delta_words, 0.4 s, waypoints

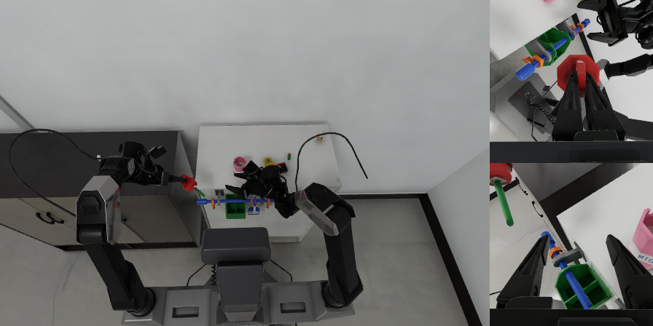R -39 863 444, -86 31 41, 49 24 84, 64. L -204 801 415, 84 51 15, 53 -74 -41, 6. Camera 958, 1 86 52, 100 -1 0

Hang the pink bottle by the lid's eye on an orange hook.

R right 52 down 34 away 28 tipaway 11 cw 25 tipright 7 open 6 L right 0 close 6
